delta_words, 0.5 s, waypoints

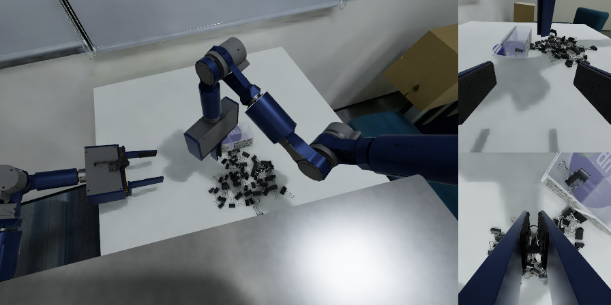R -41 574 346, 0 100 0, 62 0 78, 8. L -219 570 302, 87 35 34, 36 0 -93, 86. Base. Head -14 58. Camera 655, 0 85 52, 100 0 0

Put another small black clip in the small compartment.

R left 4 up 2 away 53 tipaway 3 ccw 24 tipleft 6 close 7 L right 0 tipaway 0 E500500
